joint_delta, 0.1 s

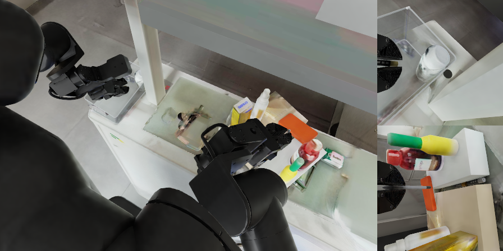R joints 11 -48 13 -145 101 -18 89, 394 -303 160, 71 -40 -58, 51 86 4, 5. L joints -26 54 -47 -131 74 71 55, 395 202 31, 62 2 -79, -55 -71 -45, 11. Camera 35 -246 706, 43 24 -87, 49 -87 0

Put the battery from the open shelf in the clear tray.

R500500500500500500500495 L481505482504509488505514
